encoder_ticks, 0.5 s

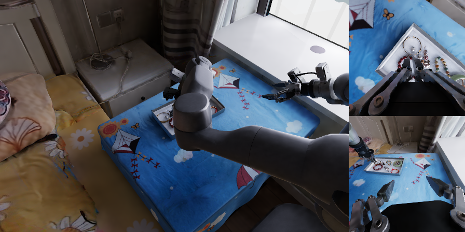R joints -85 38 20 138 59 -31 39, 416 -202 179, 81 15 -57, 18 -98 0, 88. L joints -14 -76 66 -59 -145 5 -71, 653 121 46, 30 21 -93, 55 -83 -1, 9. Camera 48 581 904, 52 -41 -75, -62 -78 0
1077,2485,2279,3621,2725,1692,2493,88,1889,1183,2801,1379,396,2103,1236,9

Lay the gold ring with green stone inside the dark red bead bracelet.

1077,2485,2279,3621,2725,1692,2493,88,1859,1215,2840,1344,443,2331,1355,10
